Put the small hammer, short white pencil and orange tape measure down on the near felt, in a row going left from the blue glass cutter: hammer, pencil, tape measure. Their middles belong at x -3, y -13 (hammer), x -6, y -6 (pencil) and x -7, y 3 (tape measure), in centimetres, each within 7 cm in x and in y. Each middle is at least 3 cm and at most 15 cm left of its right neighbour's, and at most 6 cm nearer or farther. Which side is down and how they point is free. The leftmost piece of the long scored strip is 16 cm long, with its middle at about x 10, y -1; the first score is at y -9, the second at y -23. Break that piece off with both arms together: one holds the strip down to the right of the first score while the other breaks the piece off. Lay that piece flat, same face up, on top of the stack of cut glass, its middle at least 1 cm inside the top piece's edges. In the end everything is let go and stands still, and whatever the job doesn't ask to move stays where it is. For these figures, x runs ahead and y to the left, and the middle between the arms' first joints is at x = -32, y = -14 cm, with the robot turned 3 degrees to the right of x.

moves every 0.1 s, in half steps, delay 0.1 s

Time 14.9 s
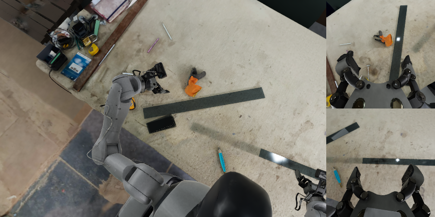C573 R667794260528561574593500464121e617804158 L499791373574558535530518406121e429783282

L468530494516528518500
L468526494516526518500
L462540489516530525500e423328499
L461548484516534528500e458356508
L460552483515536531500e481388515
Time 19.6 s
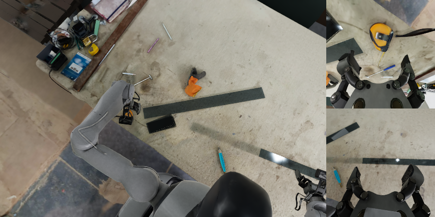C573 R667794260528561574593500464121e617804158 L447841345497599487401499515116e419744289

L497520473494504499500
L497528476496504500500
L497530473494504502500
L501526483
L502524492
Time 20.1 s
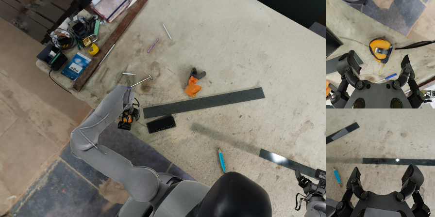C573 R667794260528561574593500464121e617804158 L446847340496599483402499517116e418744289

L500520496
L500516496
L500514496
L500514496
L501516497
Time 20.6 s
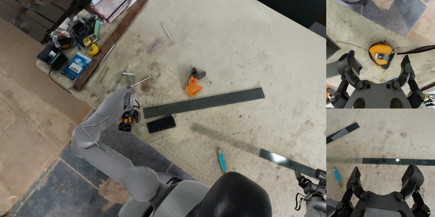C573 R667794260528561574593500464121e617804158 L446851339496598483402499518116e419744291

L501512497
L499506498500500500460
L500502500500500500460
L500500500499500498460
L500500500499500498460
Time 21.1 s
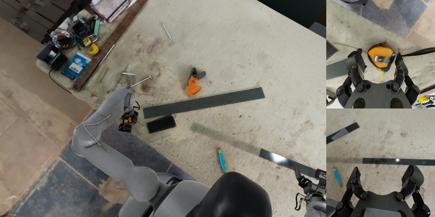C573 R667794260528561574593500464121e617804158 L446853339496598483402499518073e420744291

L500500500500500500460
L502500499500500500460
L502500499500500500460
L502500499500500500460
hold
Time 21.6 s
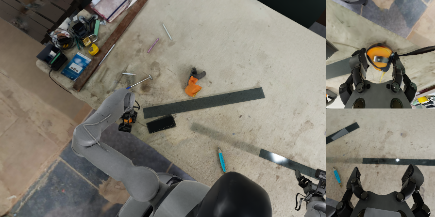C573 R667794260528561574593500464121e617804158 L446853339496598483402499517069e419744290

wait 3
L500474500
L500450500
L509432506
L515428505
L533440493
L547454484
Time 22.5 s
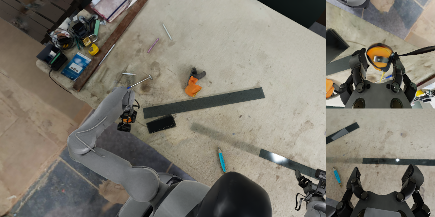C573 R667794260528561574593500464121e617804158 L448839336495598482401498517069e416744285

L559474474501498497490
L561490473
L563498469
L562498467
L562498467
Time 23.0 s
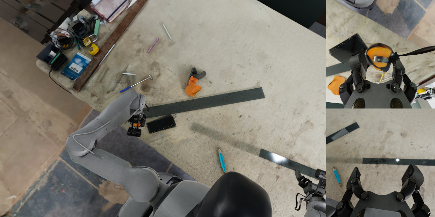C573 R667794260528561574593500464121e617804158 L463837328496598482401499516069e416744285

L564500466502500499490
L564500466
L563500464500500500490
L562500467
L561500466502500499490
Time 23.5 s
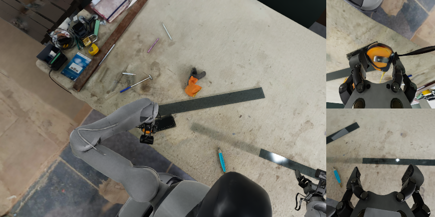C573 R667794260528561574593500464121e617804158 L478837318496598482401499514069e420744290

L561498466
L561498466
L562500467500500500490
L561500466
L559498467
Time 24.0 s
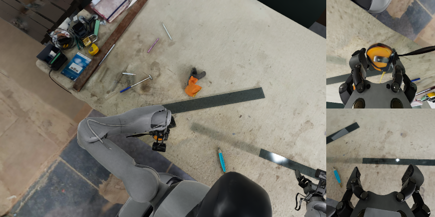C573 R667794260528561574593500464121e617804158 L494838308498598481401501514069e428740300

L560494471504498502490e581426560
L557494473e577448550
L556500469
L560502464501500502490
L562502463e578482536
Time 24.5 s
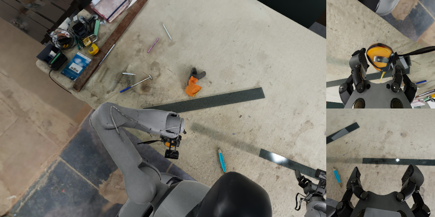C573 R667794260528561574593500464121e617804158 L509838300497598482401499511069e446730312

L560504464e584478531
L558508468502500499490
L548526474
L534536483e577492517
L520534490e573482510
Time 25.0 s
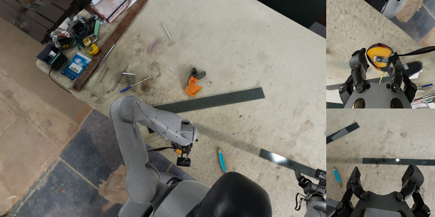C573 R667794260528561574593500464121e617804158 L522843291498598482400500510069e463729318

L507528503
L503526508
L500524504
L501520502e533488500
L502516503e538484500
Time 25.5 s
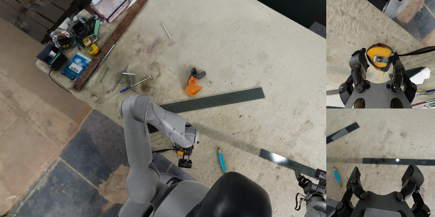C573 R667794260528561574593500464121e617804158 L523849291498598482401500510069e472729320

L498512508
L503510508
L502510503
L502512503
L502508503500500500526e516496499
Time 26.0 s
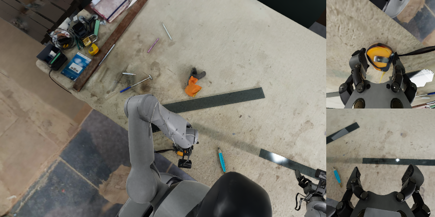C573 R667794260528561574593500464121e617804158 L522852291497598482401499510069e477728320

L502504503500500500526e515492497
L503498505502500499522
L504498507502500499505
L503498505
L502498503
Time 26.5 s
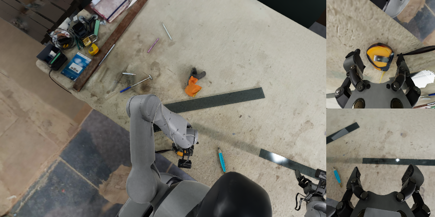C573 R667794260528561574593500464121e617804158 L522853291497598482401499511093e478727319

L502500503
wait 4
L500474500
L500450500
L495438510
L486438519
